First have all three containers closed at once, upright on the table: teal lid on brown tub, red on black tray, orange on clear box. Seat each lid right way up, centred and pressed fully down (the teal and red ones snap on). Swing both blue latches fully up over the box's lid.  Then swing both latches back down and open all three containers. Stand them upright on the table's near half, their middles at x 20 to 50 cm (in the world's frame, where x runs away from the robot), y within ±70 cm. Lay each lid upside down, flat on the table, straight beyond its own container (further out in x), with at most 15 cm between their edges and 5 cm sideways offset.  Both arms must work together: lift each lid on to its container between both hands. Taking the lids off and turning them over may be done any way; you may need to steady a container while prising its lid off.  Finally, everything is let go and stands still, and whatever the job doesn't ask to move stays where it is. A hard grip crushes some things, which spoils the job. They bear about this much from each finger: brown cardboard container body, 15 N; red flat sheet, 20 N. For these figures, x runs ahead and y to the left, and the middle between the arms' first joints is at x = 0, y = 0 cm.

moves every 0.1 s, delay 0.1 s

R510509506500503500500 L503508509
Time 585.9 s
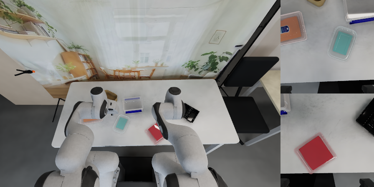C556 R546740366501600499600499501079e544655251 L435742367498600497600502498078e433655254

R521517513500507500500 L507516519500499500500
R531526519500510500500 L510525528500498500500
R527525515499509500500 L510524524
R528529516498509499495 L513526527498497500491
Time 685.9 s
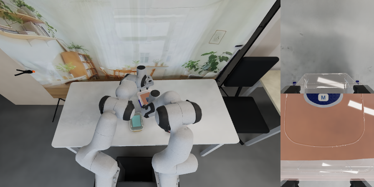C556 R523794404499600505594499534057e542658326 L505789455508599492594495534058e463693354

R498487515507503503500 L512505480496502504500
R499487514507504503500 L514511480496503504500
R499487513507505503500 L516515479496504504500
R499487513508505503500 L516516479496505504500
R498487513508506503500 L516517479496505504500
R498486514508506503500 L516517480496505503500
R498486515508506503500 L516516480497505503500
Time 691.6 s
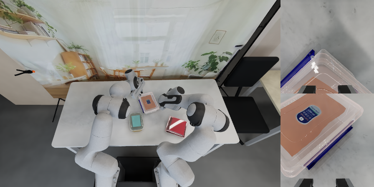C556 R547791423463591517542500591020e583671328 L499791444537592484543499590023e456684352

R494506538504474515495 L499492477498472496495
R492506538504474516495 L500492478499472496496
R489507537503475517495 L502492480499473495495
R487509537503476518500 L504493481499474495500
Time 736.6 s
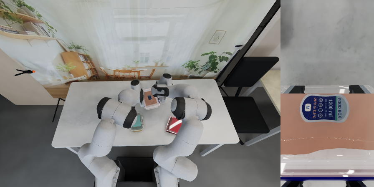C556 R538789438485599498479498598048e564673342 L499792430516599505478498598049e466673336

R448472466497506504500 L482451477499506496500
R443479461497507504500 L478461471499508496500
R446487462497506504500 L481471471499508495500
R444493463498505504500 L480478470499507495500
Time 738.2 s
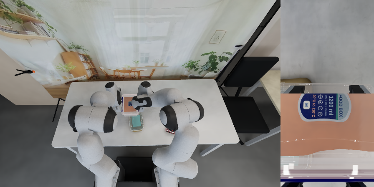C556 R494780409484599499498500600048e546659327 L453780409516599500495501600049e443655319

R440497470500504504500 L477489470502506496500
R441496471500504504500 L479490471502506496500
R440496472500503504500 L478490470502505496500
R440496473500502504500 L478491469502504496500
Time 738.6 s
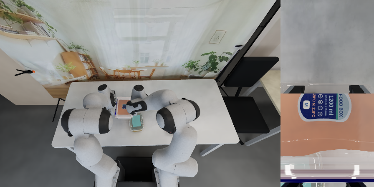C556 R481780402484599500502501600048e542658326 L440780403516599499498501600049e438653315

R442497475501501504500 L480492469502504496500
R442497476501499504500 L480493468502502495500
R441498476501498504500 L480494467502501495500
R442499478501497504500 L480494468502500496500
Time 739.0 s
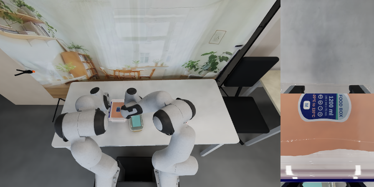C556 R469780395484599500503501600048e537658325 L428780396517599499499501600049e433651311

R441499479500496504500 L479494467502499496500
R440501480500495504500 L479494468502499496500
R440502482499494504500 L480495469502499496500
R439504482499494504500 L479495470503498496500
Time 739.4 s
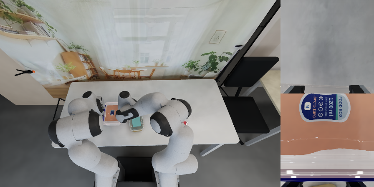C556 R459779389484599501500499600048e534658324 L418781389517599499495502600049e430650307

R439505481498494504500 L478496470503498496500
R440505481498495504500 L480496471503498496500
R440508481497495504500 L480498471503499496500
R440510481497495503500 L480501471503499497500
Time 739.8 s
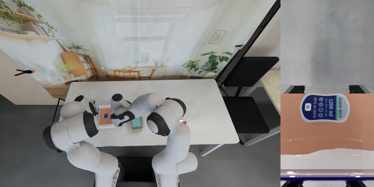C556 R445779382484599501494498600048e528661326 L404782381517599500490502599049e426649304

R443512482497495503500 L483503473503499497500
R444518482497496503500 L484509474502500497500
R444523482497497503500 L484515476502501496500
R447525483497497503500 L486519479502501496500
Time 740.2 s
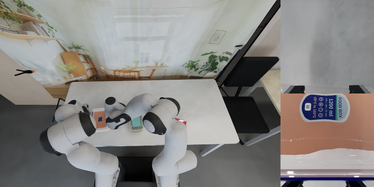C556 R433782377483599500490498599048e523664329 L393784373517599502487501599049e423649303

R448531485497498503500 L488528481502501497500
R451533487498499504500 L490532484501501497500
R454533488498499504500 L493533486
R457530490498500505500 L496530490499502498500
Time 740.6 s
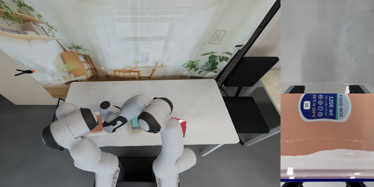C556 R425790372485599499487499599048e516669333 L385791368518598504485499599049e423651309

R463521495498501505500 L502522495499502497500
R469517499499501505500 L508519499500502497500
R474515502499501505500 L513518502501502496500
R476511502499501505500 L515514502501502496500
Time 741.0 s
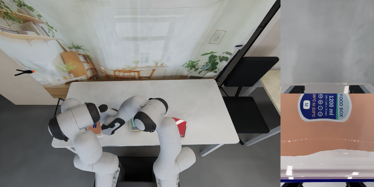C556 R421797370485599498487500599048e512674335 L380797365516599502485500599049e425654319

R477511501499501505500 L516514501501502496500
R477511501499501505500 L515513501501502496500
R477511501500501505500 L515513501501502496500
R477511501500501505500 L515513501501501496500
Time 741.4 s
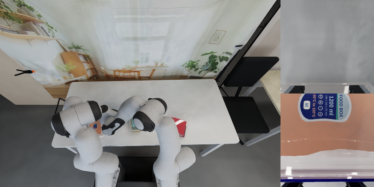C556 R421799370485599498487500599048e510676337 L380800365516599502486500599049e425656323

R477512501499501505500 L515513501502501496500
R477512501499501505500 L516514501502501496500
R477510501499501505500 L516511501502501496500
R477508501499501505500 L516509501501501496500
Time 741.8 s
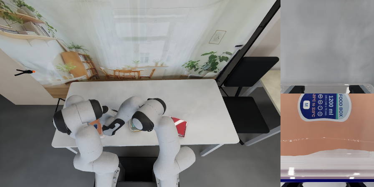C556 R421802370485599498487500599048e509677337 L380803365516599502486500599049e425658326

R477508500499501505500 L516507501501501496500
R478508500499501505500 L517506500501502496500
R478508500499501505500 L517506500501501495500
R478508500499501505500 L517506500501501495500
R478508500499501505500 L517506500501501495500
R478508500499501505500 L517506500501501496500
R478508500499501505500 L517506500501501496500
R487506501499501505500 L508504499501501496500
R496504502499501505500 L499502498501501496500
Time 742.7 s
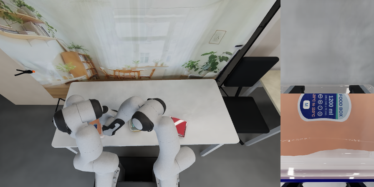C556 R420802370485599498487500599048e509677337 L380803366516599502486500599049e425658327

R500503503499501505500 L495501497501501495500
R506503503499501504500 L492501496501502495500
R510502503498501503500 L490501496501502495500
R512501503 L489501495501503496500
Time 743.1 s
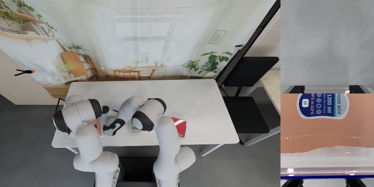C556 R421802371483598499488499599048e510677338 L378803366516599503485499599049e424658327

R509484502 L496486496501503494500
R505468500499499501500 L503471497501503493500
R497463499 L518467500502501489500
R493466498499498498500 L531467503503500487500
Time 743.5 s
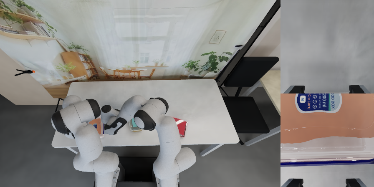C556 R423799372481598499489499599048e513675337 L374800365518598501487501599049e423658325

R492475496499498498500 L536474503504500487500
R491487497498498498500 L537484500503500488500
R490496498498499498500 L535491498503500489500
R489501499497499498500 L532496497502500490500
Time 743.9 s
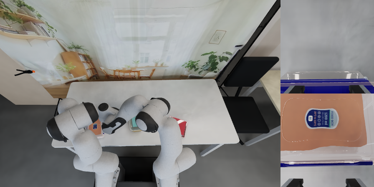C556 R421791371483599500488498599048e514671334 L380794367526597503487500599049e423654318

R488503500497499499500 L529497498502499490500
R488504501 L527498499502499491500
R488505501497500499500 L526498501503499491500
R488506501 L525498501503499492500
